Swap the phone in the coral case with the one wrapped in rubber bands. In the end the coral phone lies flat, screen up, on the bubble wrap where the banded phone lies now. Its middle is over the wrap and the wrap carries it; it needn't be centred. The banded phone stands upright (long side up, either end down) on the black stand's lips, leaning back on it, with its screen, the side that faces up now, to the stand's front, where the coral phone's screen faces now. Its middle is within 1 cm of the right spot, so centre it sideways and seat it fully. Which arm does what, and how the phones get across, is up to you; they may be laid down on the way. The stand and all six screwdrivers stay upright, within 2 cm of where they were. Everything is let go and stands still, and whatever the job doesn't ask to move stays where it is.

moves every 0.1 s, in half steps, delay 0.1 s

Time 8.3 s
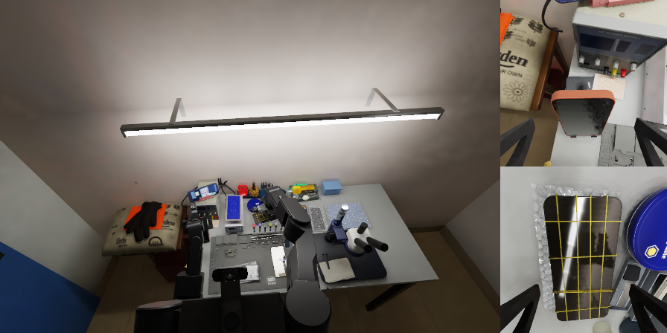C546 R523786429491599508469489594091e549701368 L429760401486579560597500523099e424763306

hold
hold
hold
hold
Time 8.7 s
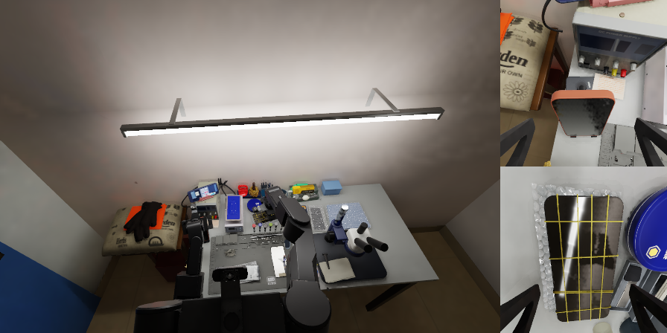C546 R523787429491599508469490594091e549701368 L429760401486579560597500523099e424763306

R502496502
R500496502
hold
hold
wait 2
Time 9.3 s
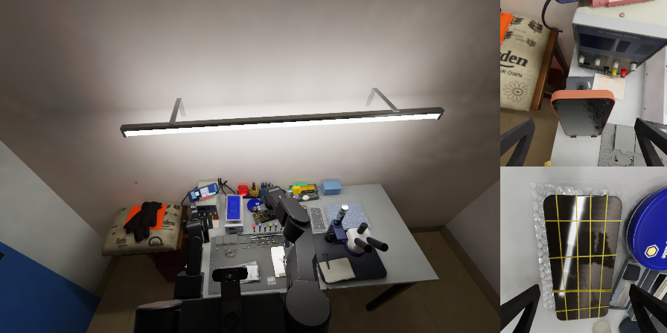C546 R523786430491599508469489594091e549700368 L429760401486579560597500523099e424763306

hold
R496502498498500498500 L498504500500498500500
R492506496 L496508502
R492512496 L494516508
R494518496 L491522511
R504522496 L493526514
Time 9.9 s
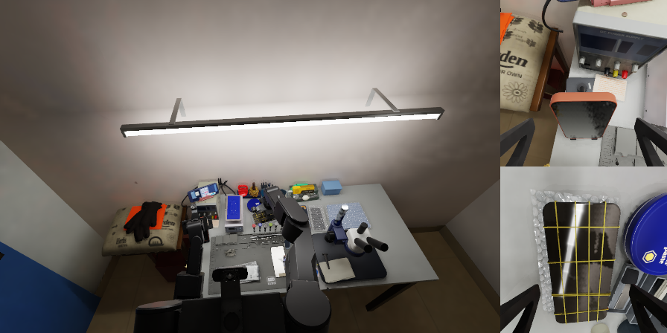C546 R522787430492599508468489594091e547700368 L429762402486579560597500523099e424763306

R504524496 L491524515
R504518496 L491516509
R502518492 L494514508
R504518492 L492512507
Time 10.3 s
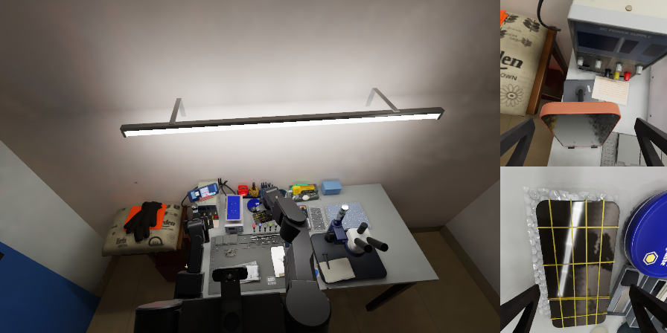C546 R522788430492599509468489594091e544701368 L429765404486579560597500523099e424763307

R504522492e482508499 L492516507
R503522490e480508501 L492512507
R503522490 L492508503e488496503
R502520496 L492502501e486496503
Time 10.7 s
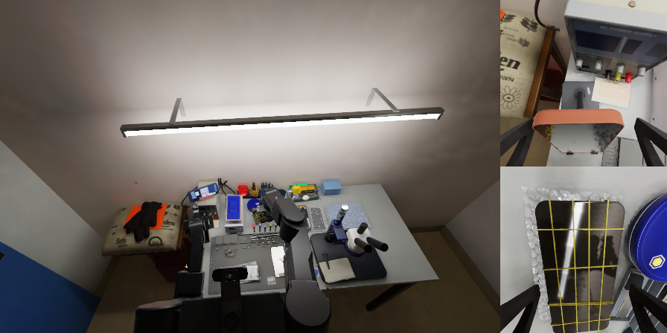C546 R522790430491599508469489594091e543701369 L429767406486579560597499523099e423763307

R504518496 L488498499
R502516492 L492500500
R504512492 L496500500
R504512492 L496500500
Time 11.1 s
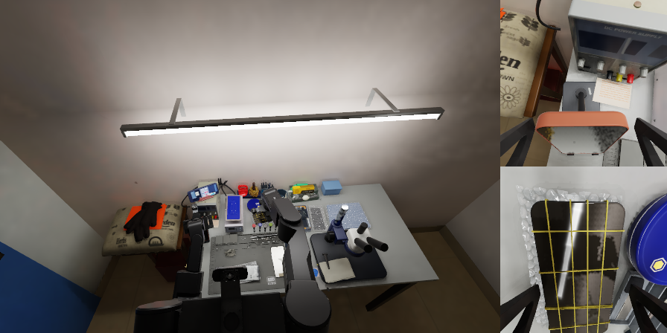C546 R522791430492599509468489594091e540701369 L428767406486579559597500523099e422762307

R504512492 L496500500
R504512492 L496500500
R504510494
R502506496
hold
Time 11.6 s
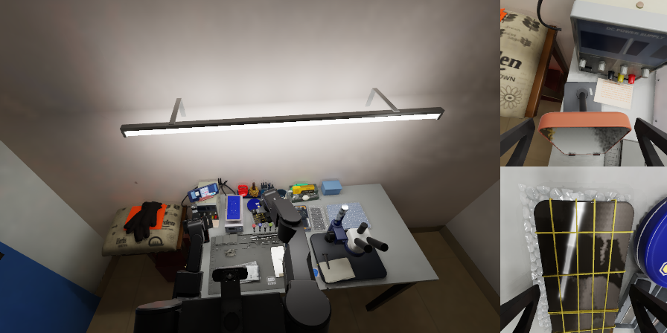C546 R522793429492599508469490594091e540702368 L428767406486579560597500523099e422762307

hold
hold
R498502500498500500500
R498506500
R500504502498502496460 L500500500500498500460
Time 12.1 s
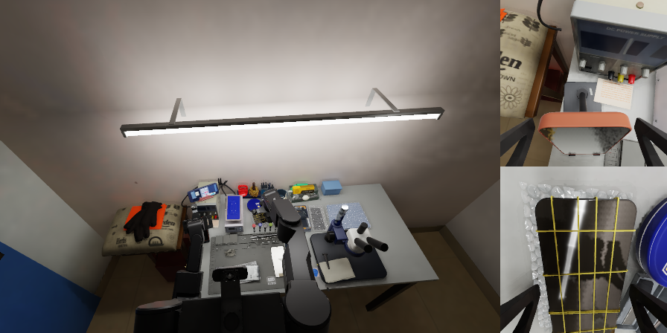C546 R522793429493599507469491595091e538702369 L428767406486579560597500523099e422762307

R500500500498500500460e480498501 L500500500500498500460
R502498502500500498460 L500500500500500500460
R502498502500500500460 L502500500500500500460
R500496502500500502460 L500500500500500500460
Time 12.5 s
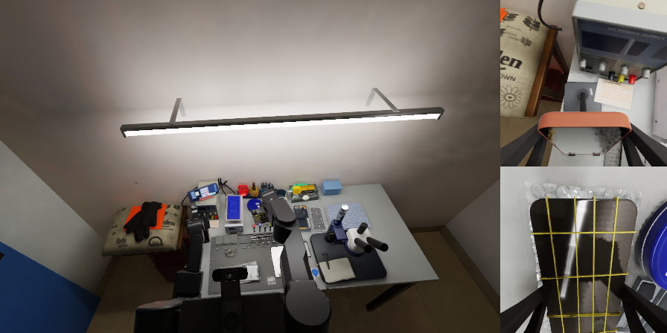C546 R522794429493600506469492595074e535702369 L428767406486579560597500524070e422762307

R502498502500500500460 L502500500500500498460
R502472500502500502490 L498484508
R502448498504500500490 L497468514
R498416496507496512490 L497444512
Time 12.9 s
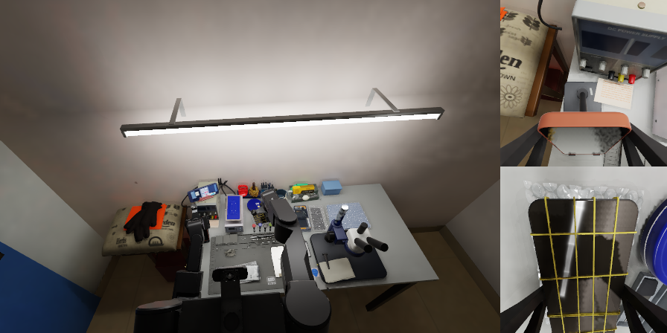C546 R524791428497600506470493595074e543701368 L428766406486580558597499524070e422762308

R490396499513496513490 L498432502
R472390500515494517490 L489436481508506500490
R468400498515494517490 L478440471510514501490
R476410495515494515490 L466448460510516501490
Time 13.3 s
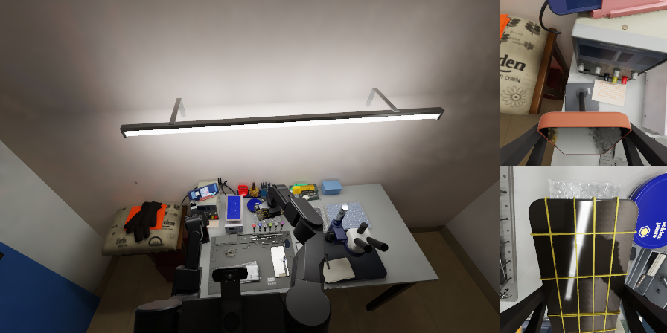C546 R526776427493599512472486595069e562700365 L428758405489580559598499520070e420760311

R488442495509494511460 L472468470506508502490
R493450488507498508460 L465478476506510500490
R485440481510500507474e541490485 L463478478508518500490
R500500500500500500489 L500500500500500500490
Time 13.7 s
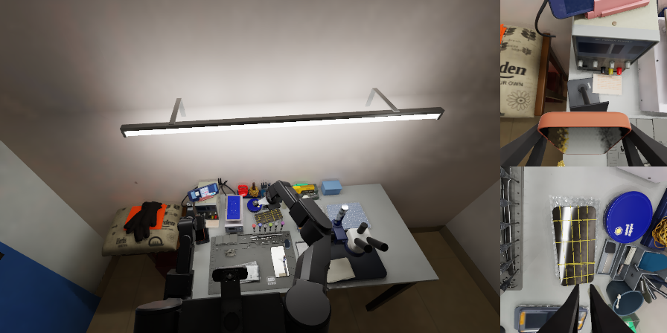C546 R521762425485597519474478594000e570700362 L424754400498579562600498505070e413760307

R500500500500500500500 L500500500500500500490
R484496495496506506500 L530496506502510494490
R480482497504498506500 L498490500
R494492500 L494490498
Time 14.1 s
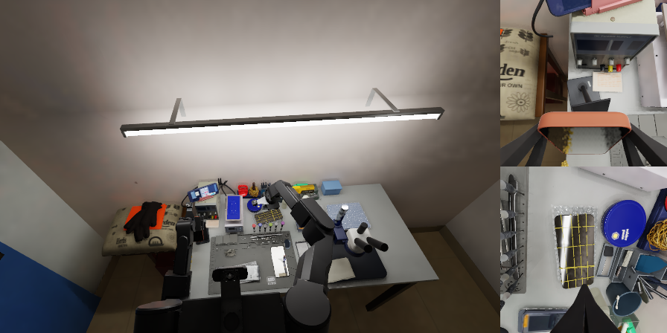C546 R522763426487597518474479594000e572699362 L425755400498580560600498505070e411760306

R490494497 L494490498
R492494500 L496490498
R492496498 L494490498
R496496500 L496492498
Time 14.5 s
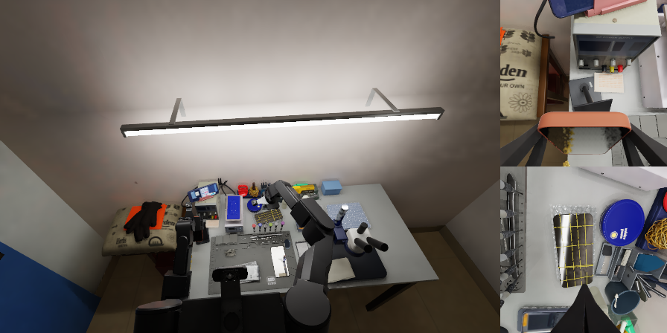C546 R522762426487597519474478594000e572699362 L425755400498579561600498505070e411760306

L496494498
hold
hold
hold
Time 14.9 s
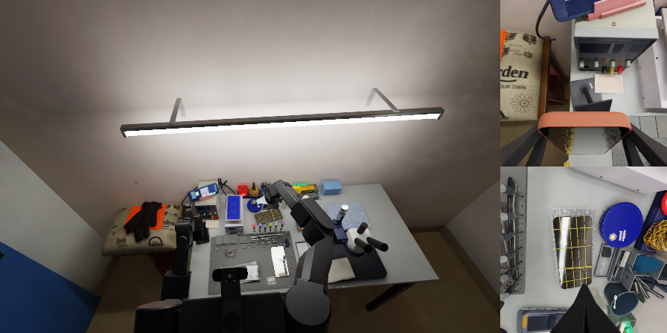C546 R521762426486597519474478594000e571700362 L425754400498579562600499505070e410760306

hold
R506516504496498494540 L486494493502502500490
R507532510493498488540 L473486488504504500490
R509556517489500477540 L461484484506504504490
R503568520488500473540 L463484484506504504490
R499546514489502481540 L481490489e461488488
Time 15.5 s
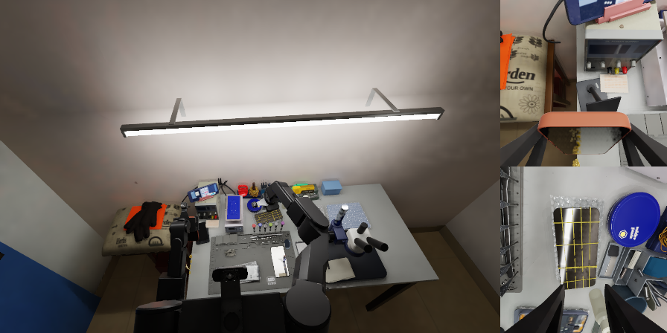C546 R523770427494599515470484594047e565699364 L419751398499577564600499503070e405759303

R510546507491504483540 L469490482504514500490e430476474
R518550503493504488529e439488514 L462490474504528502490
R518542501493504488516 L456496473501518508490
R508528500497500488506 L461498480502512504490
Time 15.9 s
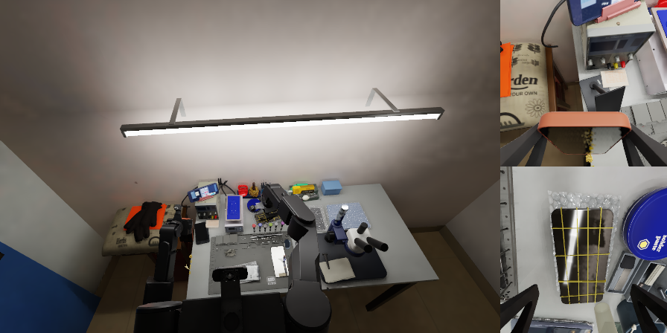C546 R523780427501600508470493595095e553698368 L413749394507575565600499491070e393755298

R504516506500500492500 L477494485502518500490e434464472
R506518502498502494500 L467494484502514502490e426456469
R506518498498502494500 L463500484500510508490
R502514500 L491506487500510502490
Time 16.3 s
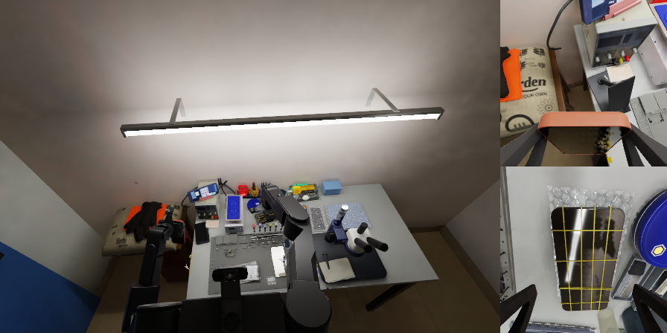C546 R523784427504600507470495595098e547698369 L405746391513574567598501481070e380748291

R502508500 L499508490500510500490e469476484
R502508500 L489504491498508500490e459468485
R500506500 L481504491498508506490
R502506500 L493508492498508502490
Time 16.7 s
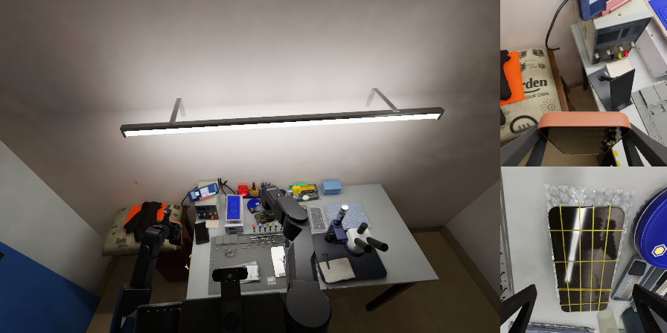C546 R523785427505600507470495595098e546698369 L404746389516573567597500476070e375744288

L493512492498508500490
L488512493e473474488
L488510497e478478495
L496512498
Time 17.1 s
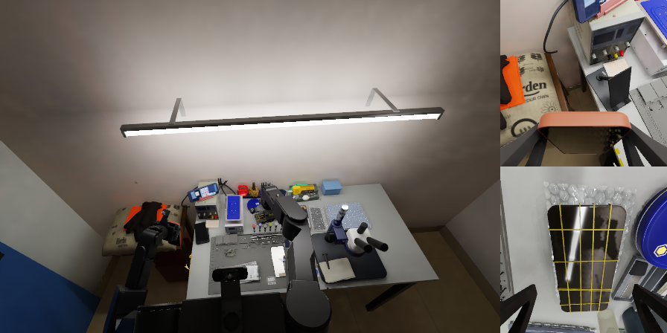C546 R523785427506600507470495595098e546698369 L403745388519572567596501472070e371741286

L506516500
L506516500
L506514500
L504510500
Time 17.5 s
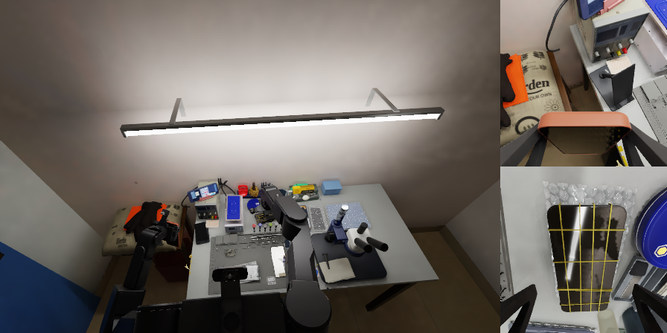C546 R523785427506600507470495595098e545698369 L402746388519572566596502471070e370739286

L502508500
L502506500
L502504500
hold
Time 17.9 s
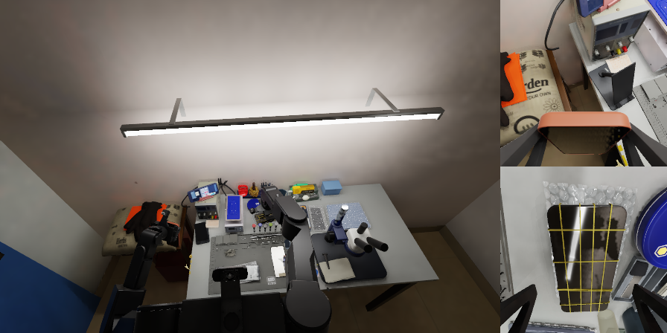C546 R523785427506600507470495595098e545698369 L403747388519573566596501471070e370739286

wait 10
R504504496498502500500
R508508493496502498500
R508516495
R504522496
R500516498
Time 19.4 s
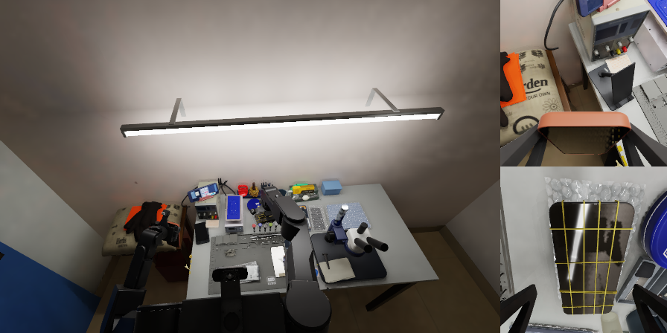C546 R524787427507600505470497595098e544698369 L403747388519573566596501471070e370740286

R502514498
R504512500
R504516498
R502518498
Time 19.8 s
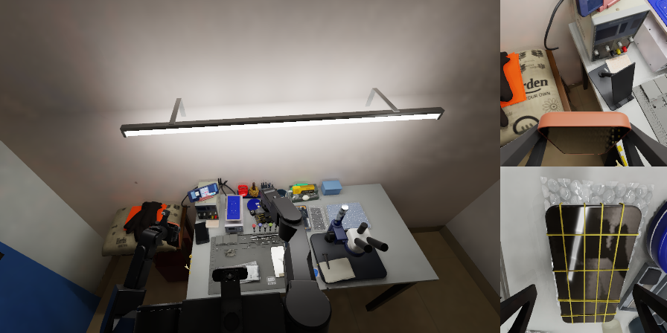C546 R524790427507600505470497595098e540700369 L403747388519573566596501471070e370740286

R502512498
R502510500
R502510500
R504510500
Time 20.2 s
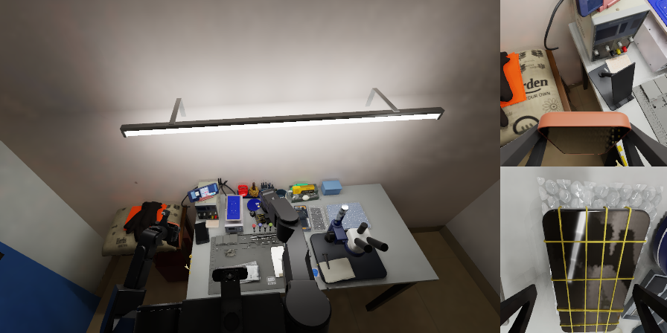C546 R524793427507600505470497595098e538701369 L403747388519573566596501471070e370740286

R500506498e486500499
hold
R508496502
R506494504
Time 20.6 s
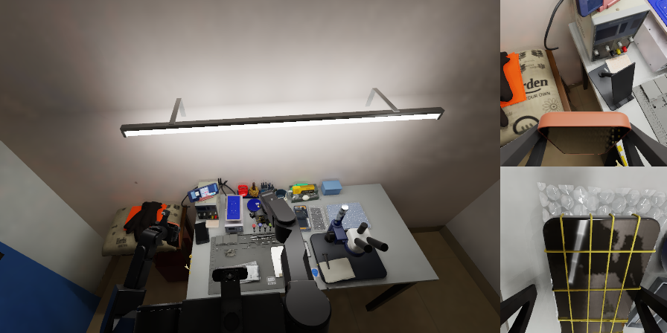C546 R524795426507600504471498596098e535701369 L403747388519573566596501471070e370740286

R502494504
R502496502
hold
R500496502
R502492504
R502492504500500500460
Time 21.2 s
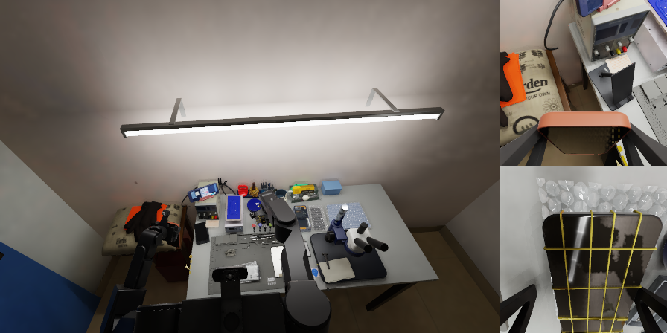C546 R524794426507600504470498596098e535701369 L403747388519573566596501471070e370740286

R500494504500500500460
R502496502500500498460
R506498502500502498460
R502498502500500498460
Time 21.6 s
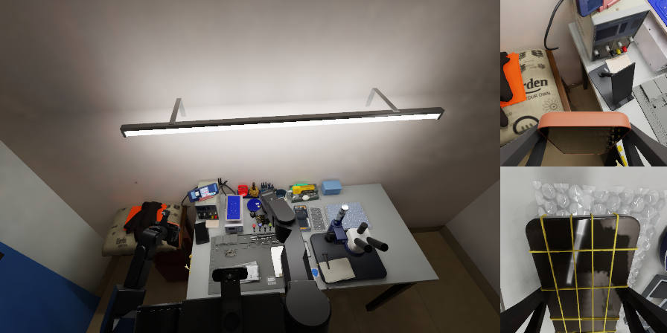C546 R524794426506600504470498595073e535701369 L403747388519573566596501471070e370740286

R502498502500500498460
hold
hold
hold
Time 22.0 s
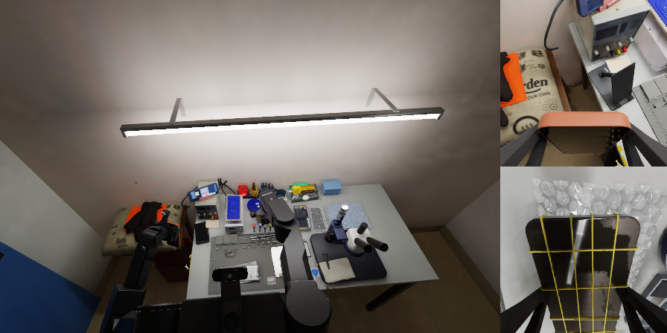C546 R524794426507600504470498596073e536700369 L403747388519573566596501471070e370740286

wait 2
R500476502
R498456502502500500490
R492426503507498510490
R494408504513498515490
R490388495517496523490
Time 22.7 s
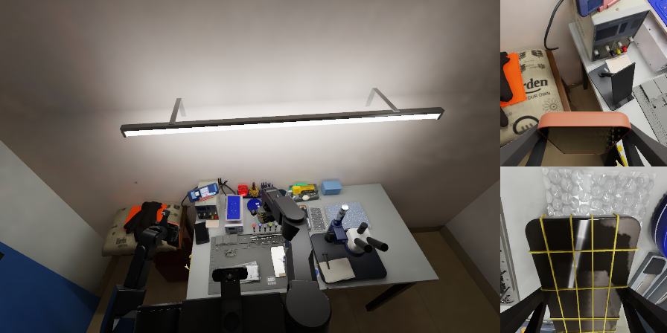C546 R527785426511599506473497596073e547698368 L403747388519573566596501471070e370740286

R485378487520494525490
R471374480522492525490
R466378472522492525490
R446414463517494519490
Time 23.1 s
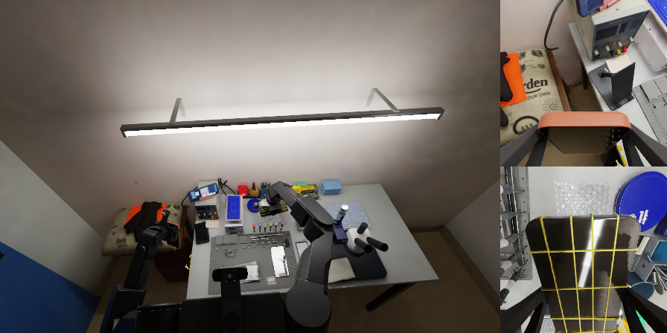C546 R527764424498598518475483595073e571696363 L403747388519573566596501471070e370740286

R434444458513494513490
R427464453509494511490
R448476465505494510490
R452486465505494508490
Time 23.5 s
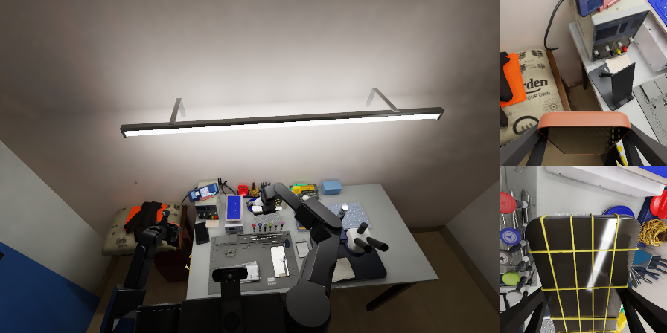C546 R516753418491596526476473593073e577695360 L403747388519573566596501471070e370740286

R446488465506500506490
R425488449503496508490
R442490462503494508490
R436492460501494508490
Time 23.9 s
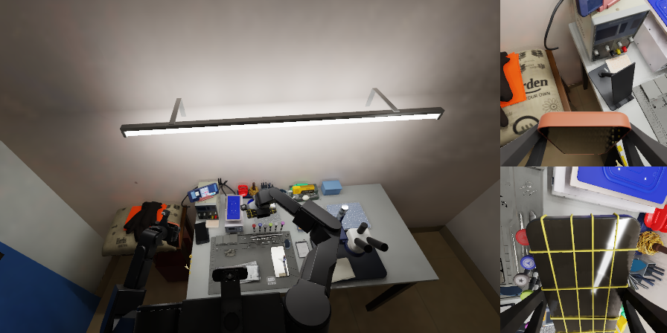C546 R508751413490595529478469593073e577698360 L403747388519573566596501471070e370740286

R434490460504498506490
R419490449503494508490
R435492456501492508490
R441496456500494506490e479494511
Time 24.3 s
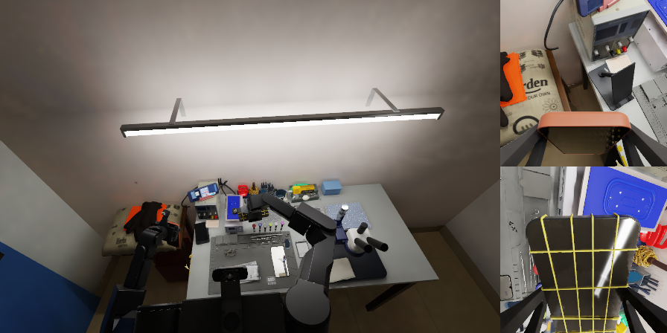C546 R495750406487594531478467592073e572700361 L403747388519573566596501471070e370740286

R443500456500500504490e475492512
R431500448500496502490
R437494456500494504490
R439502454496496504490
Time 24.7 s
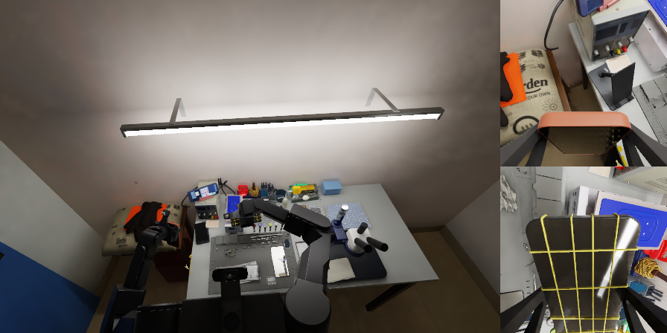C546 R488751401487594531481467592073e568701363 L403747388519573566596501471070e370740286

R445512452494502502490e463492514
R433520444492502501490e453490517
R449512453496494500490
R448502461496498504490
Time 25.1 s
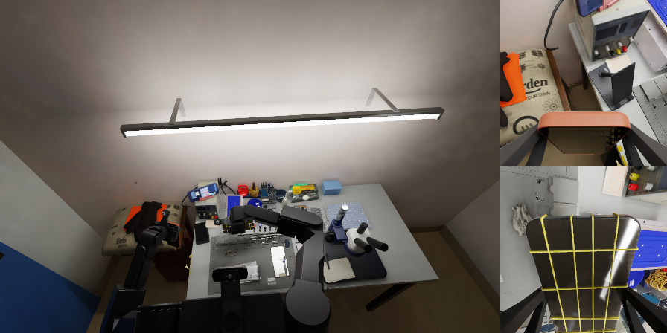C546 R478756394489595528484471594073e560701366 L403747388519573566596501471070e370740286

R452514459492504500490e457492511
R439528446486504499490e441492514
R452520459492498498490
R458514467492502500490
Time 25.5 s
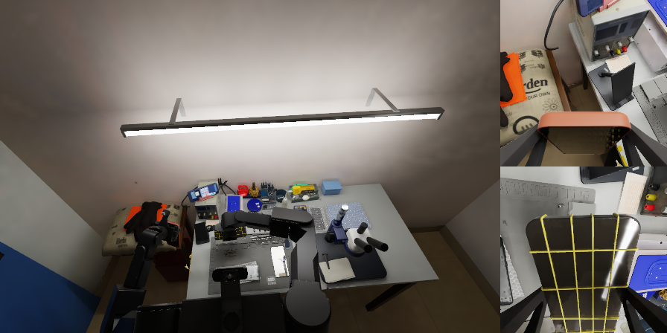C546 R468759386490597523485476596073e551700368 L403747388519573566596501471070e370740286

R462524470490510497490e451494507
R447536457486510497490e433494508
R458524463492500496490
R460516471492504500490
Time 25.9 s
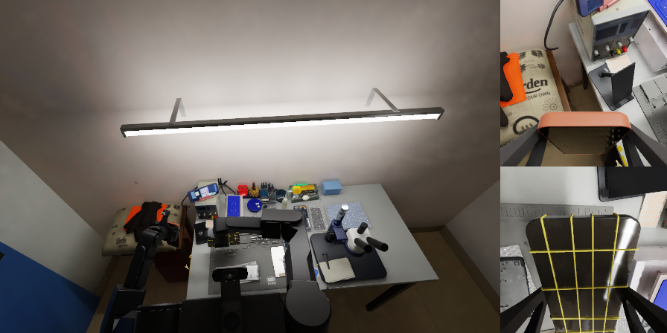C546 R460764379494598517489483598073e541700369 L403747388519573566596501471070e370740286

R462524472488510497490e450496501
R447536457484510497490e430498498
R456524463492500498490
R462520474492504498490
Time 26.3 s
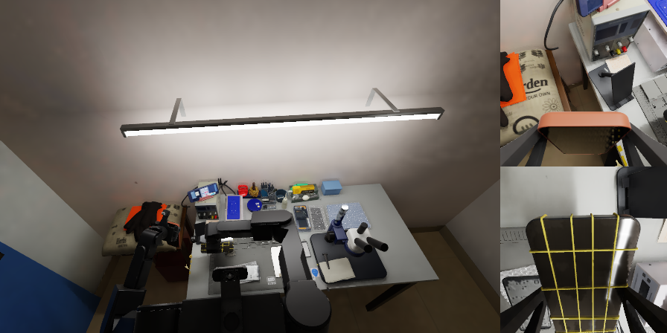C546 R452769372497599510494490599073e530701369 L403747388519573566596501471070e370740286

R466534474490510495490
R454544465488510495490e433508488
R453552455488504495490e429506486
R469548478499500492490
